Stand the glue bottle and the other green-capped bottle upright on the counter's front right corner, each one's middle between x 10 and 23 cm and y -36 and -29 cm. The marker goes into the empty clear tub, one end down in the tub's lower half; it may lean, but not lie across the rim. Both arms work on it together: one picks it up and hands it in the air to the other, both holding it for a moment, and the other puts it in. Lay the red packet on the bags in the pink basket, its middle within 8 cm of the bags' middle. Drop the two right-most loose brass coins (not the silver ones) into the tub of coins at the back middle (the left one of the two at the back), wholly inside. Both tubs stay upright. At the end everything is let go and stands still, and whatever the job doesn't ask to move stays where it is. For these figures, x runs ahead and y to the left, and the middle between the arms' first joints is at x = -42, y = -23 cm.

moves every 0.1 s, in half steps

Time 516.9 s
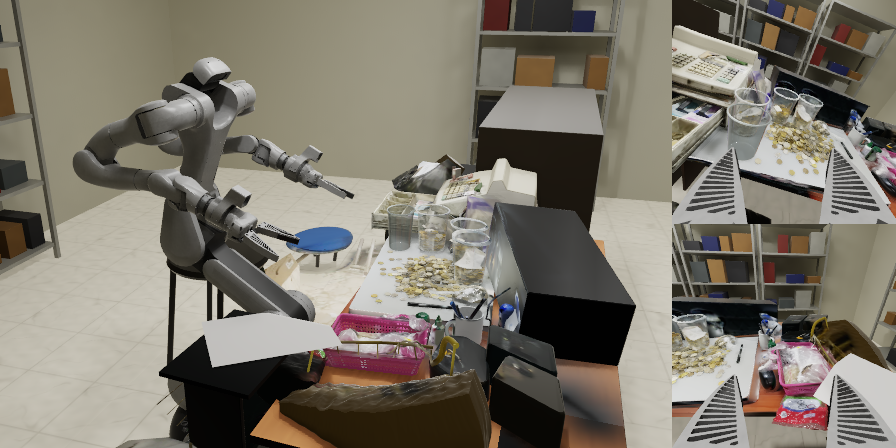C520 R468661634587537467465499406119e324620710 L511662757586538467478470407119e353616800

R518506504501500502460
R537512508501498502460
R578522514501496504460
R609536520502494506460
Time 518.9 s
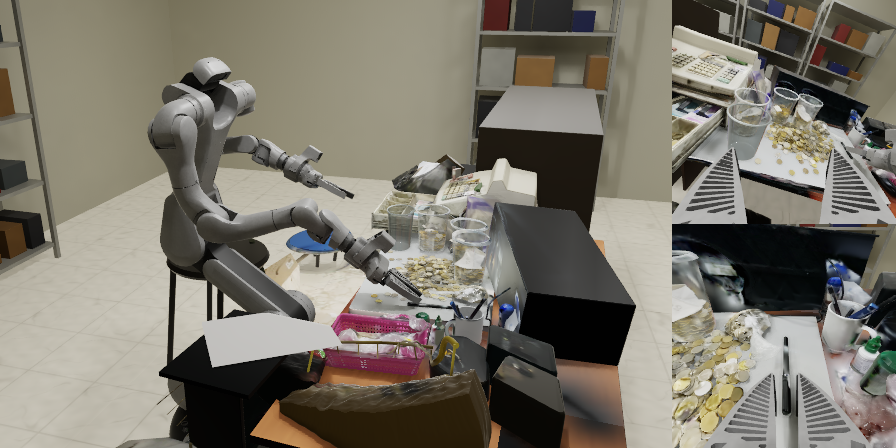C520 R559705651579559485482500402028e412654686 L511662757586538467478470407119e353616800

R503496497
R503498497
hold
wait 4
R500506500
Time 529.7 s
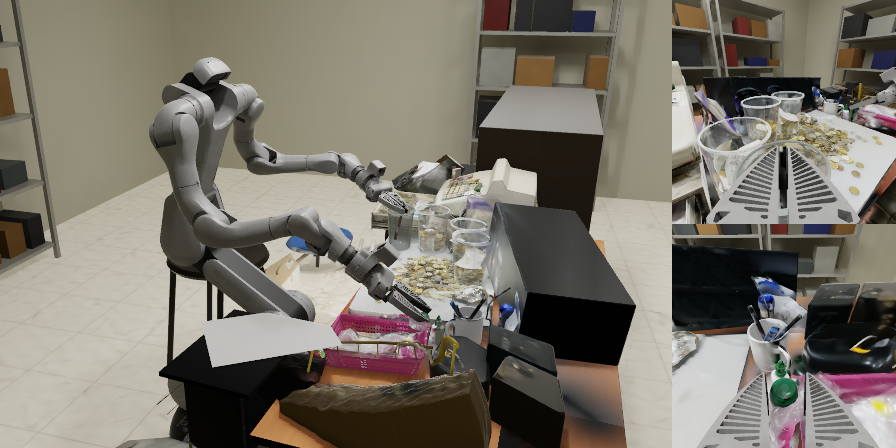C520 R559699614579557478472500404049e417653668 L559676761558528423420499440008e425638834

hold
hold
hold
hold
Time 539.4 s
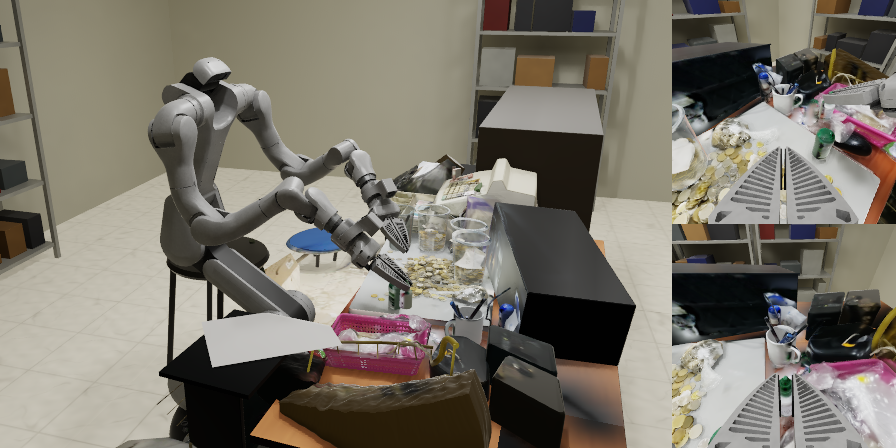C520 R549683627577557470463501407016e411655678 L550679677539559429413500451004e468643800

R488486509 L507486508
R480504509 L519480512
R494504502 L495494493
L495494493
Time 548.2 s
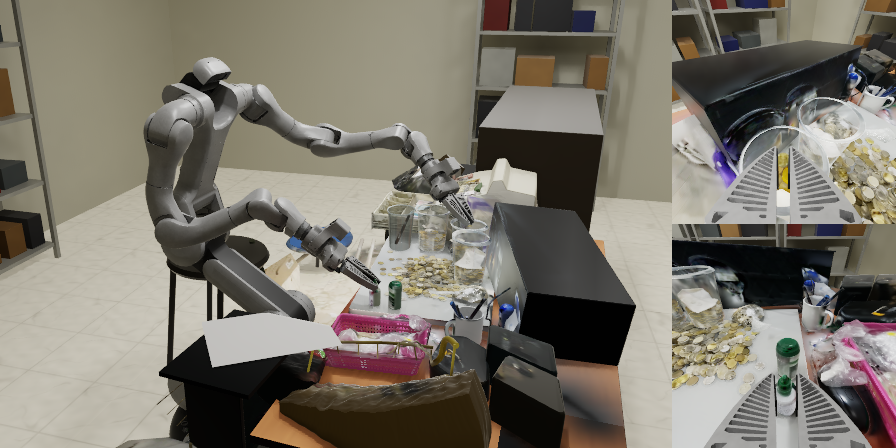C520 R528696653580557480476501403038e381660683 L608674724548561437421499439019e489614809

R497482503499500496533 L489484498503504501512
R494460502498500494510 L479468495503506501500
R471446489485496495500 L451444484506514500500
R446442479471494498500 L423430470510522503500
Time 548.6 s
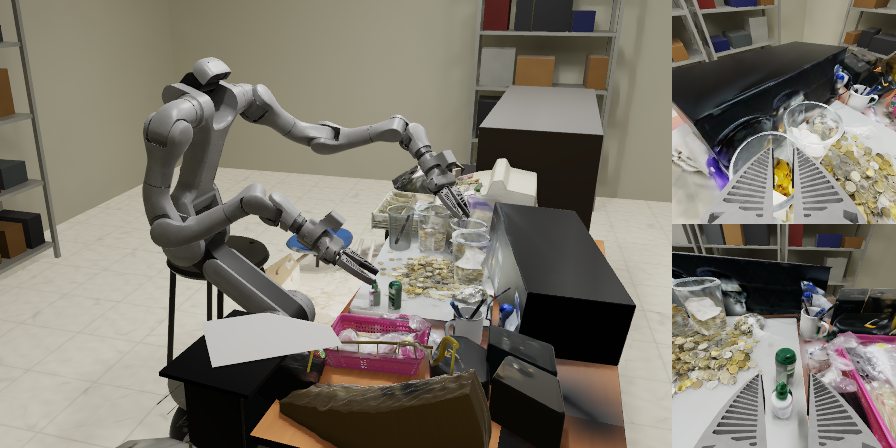C520 R525688652582552478477495403059e376659681 L601667721542564436416501446025e489613810

R422464460456490503500 L405468445510526503500
R412486451450488508500 L401508427510524503500
R406498447444488510500 L391544416510524505500
R409496450444488510500 L391550416510524505500
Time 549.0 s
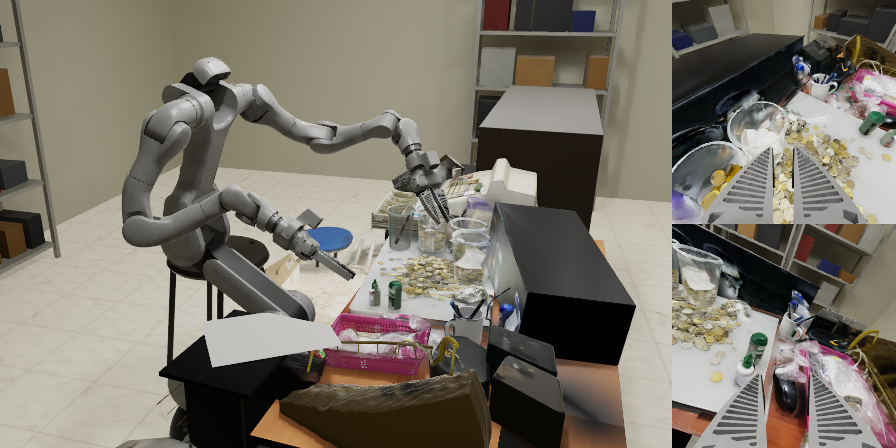C520 R507684642582546466485460410059e358655666 L581668707530569434408503461025e489613810

R410508456446486509500 L393554417508524505500
R412516462446486509500 L395552417508524504500
R412536468447486511500 L395550417510524503500
R413550470445486514500 L395550415510524503500
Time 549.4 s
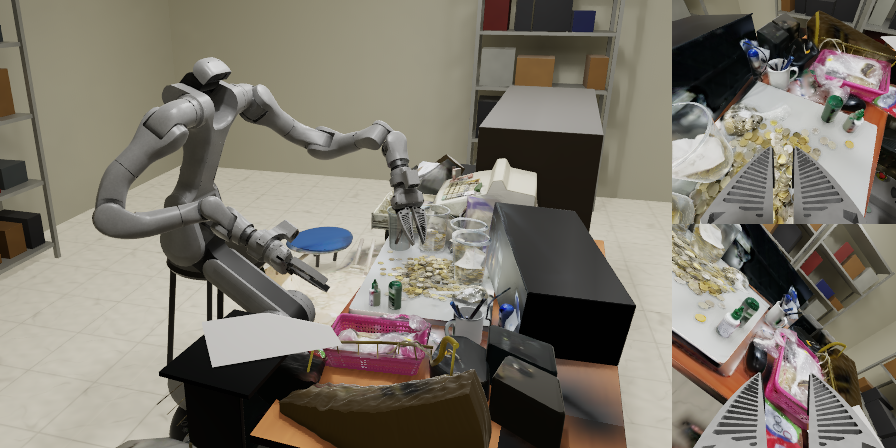C520 R492686633582537457494431428059e342644653 L562678692518574435403502476025e489616806

R413558472445486512500 L398544414508524504500
R417560471447486511500 L398544414508524504500
R431570474447486511500 L402548417508524504500
R446576475447488511500 L402554419508524504500
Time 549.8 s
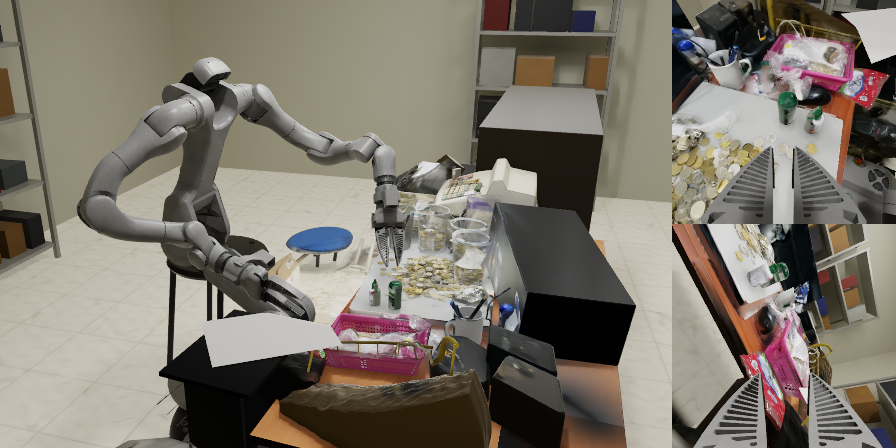C520 R474700627584525452507407464059e335636647 L539691674504579439400501495025e491619795

R474574475451490507500 L424566436508520504500
R496570476455490506500 L441574449507520502500
R507548485469492503500 L465558468504514501500
R511528490481496501500e514526533 L480534480501508502500
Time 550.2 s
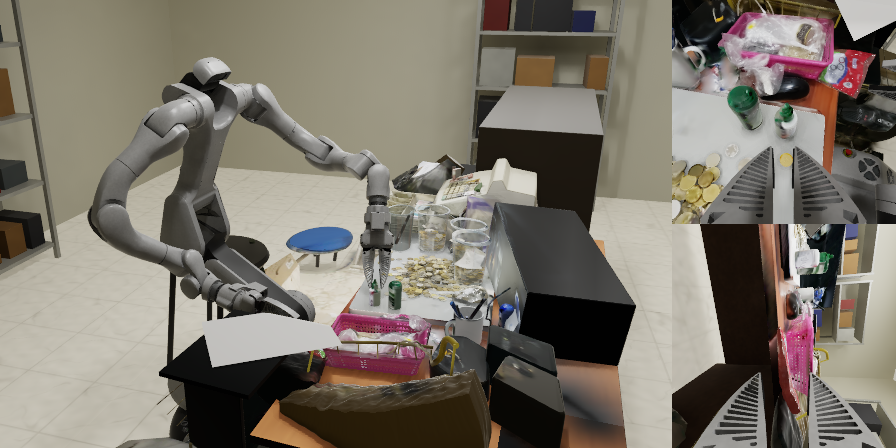C520 R472713623586515452513401491059e340641650 L528704665496582443400500507025e492621785

R508510499491498499500e502516529 L492514490
R501508504 L496504495
R501502504
hold
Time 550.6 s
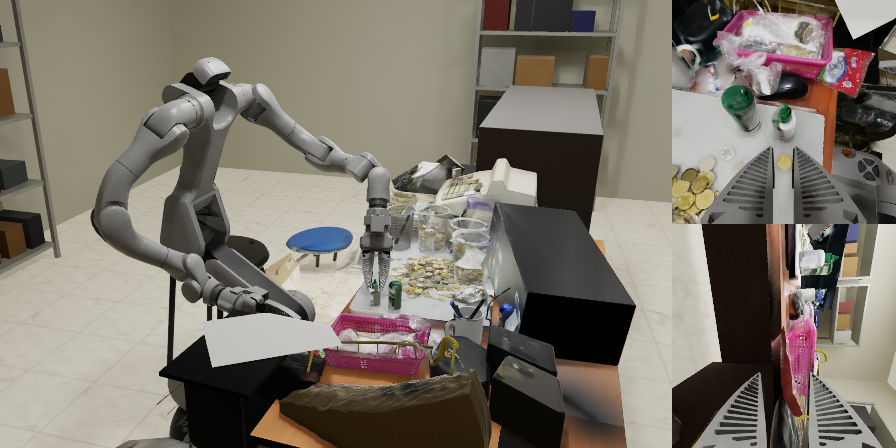C520 R472714622586514452513401494059e340643653 L528705664495582443400499507025e492621784

hold
hold
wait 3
R506500498 L499504503
R512502493 L499508503
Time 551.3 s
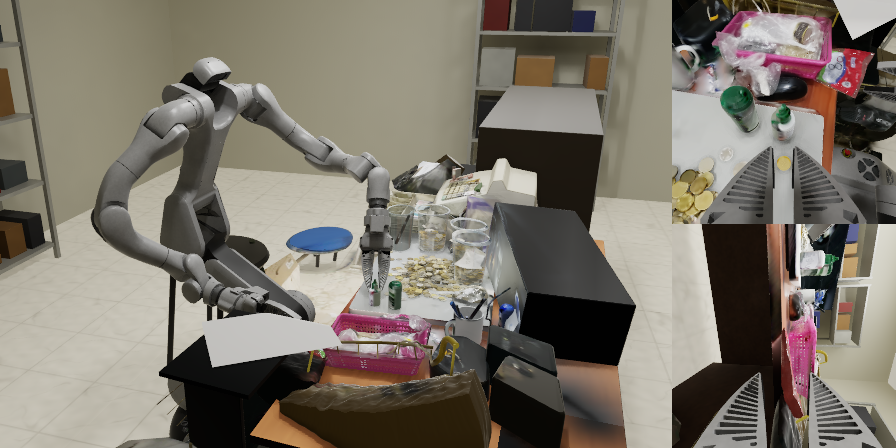C520 R473714622587515452513401493059e341643653 L527706664495582443400499508025e492622784

R529502485 L499514503
R541502479 L499518504
R545502477 L501516502
R543502478 L501512502
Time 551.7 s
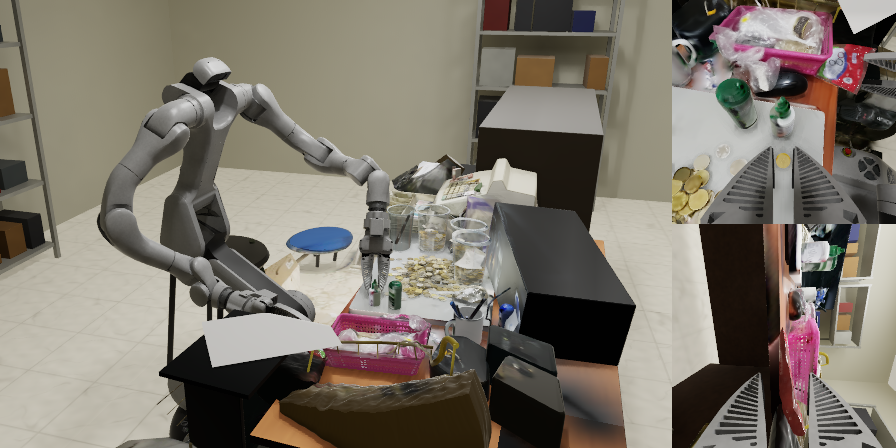C520 R480715618587514452513401494059e345645652 L527708665495582443400499508025e491622784

R531504486e515512505 L501510502
R519504493e507508508 L501510502
R508500497 L501506502
R500500500 L500500500
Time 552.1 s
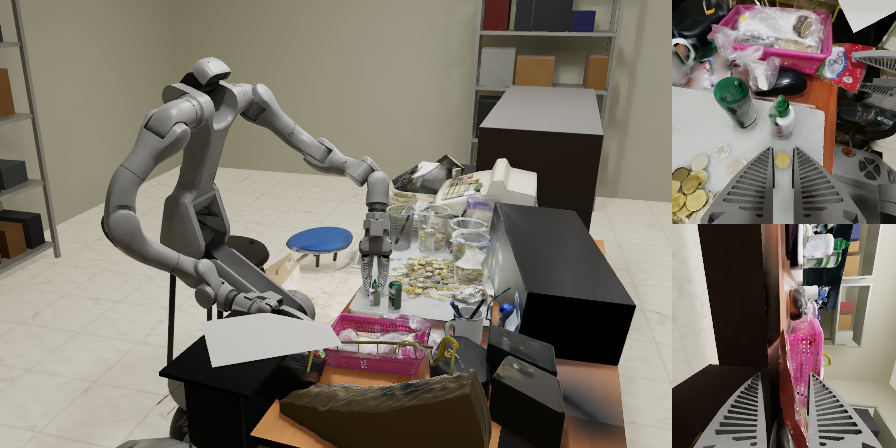C520 R483716617587515452513401493059e347647653 L527709665494582442400499508025e491623784

R500500500 L500500500
hold
hold
hold
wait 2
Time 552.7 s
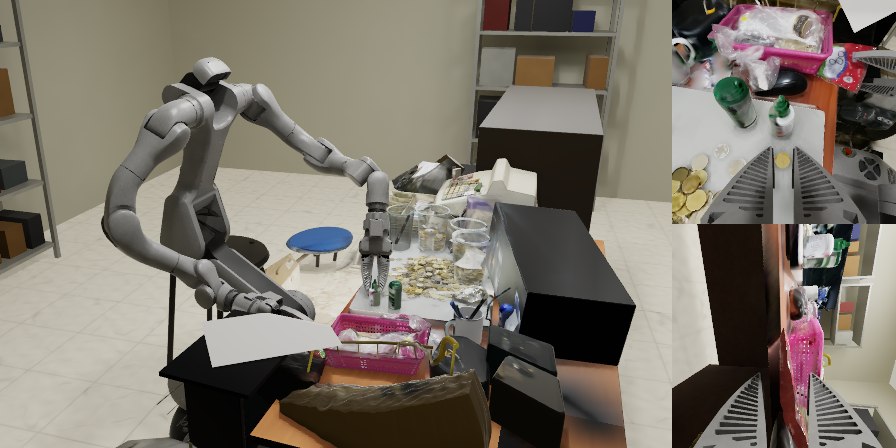C520 R483716617587514452513401494059e347647653 L527709665495582443400499508025e491623784

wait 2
R502498499
R504496499 L500502500
R504494499 L501502502
R504494499 L501504502
R501496497
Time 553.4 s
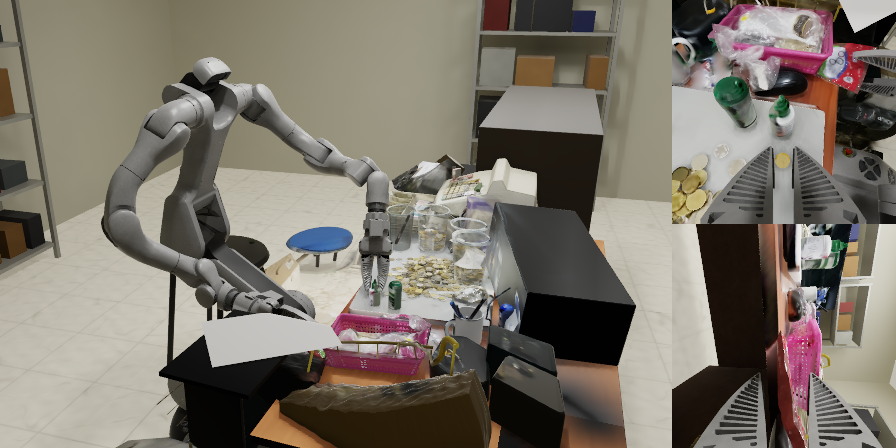C520 R484715617587514452513401493059e347647653 L527709665495582443400499508025e491623784

R501498496
R501498496
R501498496
hold
hold
